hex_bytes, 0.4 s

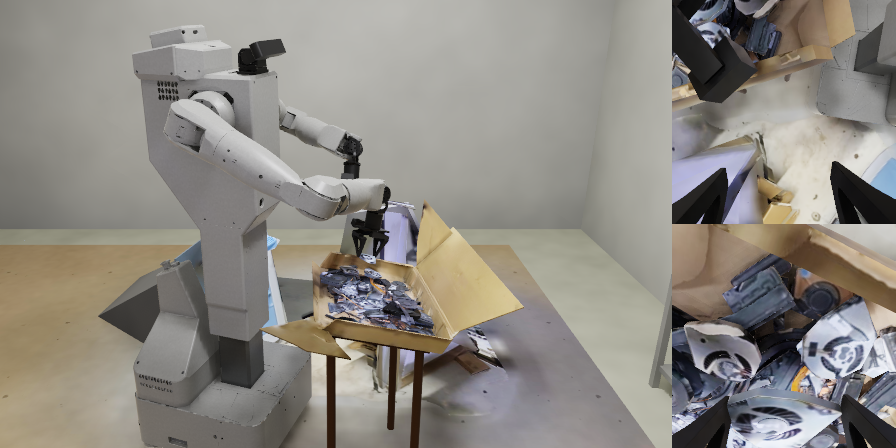R 105 793 1876, -19 96 -21, 85 26 45, 67. L 48 678 2048, -7 91 -40, -99 0 17, 63. Camera 914, 0 34 94, 100 0 0

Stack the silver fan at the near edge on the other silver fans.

8BF95C8AE7F87C98B7615800800800800800800490
